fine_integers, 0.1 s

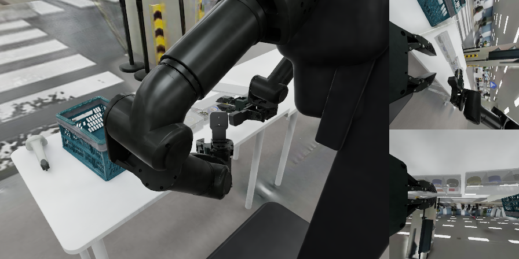R 426 -175 77, 96 -4 -26, 26 -1 96, 11. L 214 96 121, 67 -63 -39, -68 -73 1, 60. Camera -291 667 709, 59 -56 -58, -69 -72 0
42611,-17510,7708,14268,13675,10491,1127,21382,9642,12104,21681,-8468,14288,5962

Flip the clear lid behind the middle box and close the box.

41400,-17452,7373,14003,13482,10627,0,21383,9631,12113,21685,-8468,14277,5993
